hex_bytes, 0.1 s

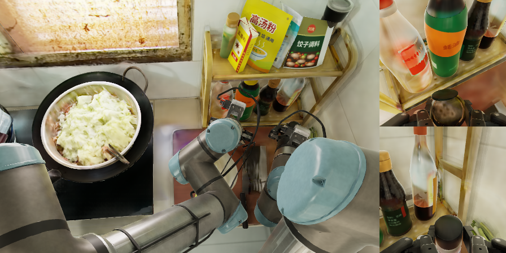R 345 787 377, 40 54 74, 88 0 -47, 44. L 144 790 389, 23 85 48, 90 0 -43, 47. Camera 911, 0 90 45, 100 0 0

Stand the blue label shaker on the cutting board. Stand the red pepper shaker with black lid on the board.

8008008008008008003A78008008008017FD808390
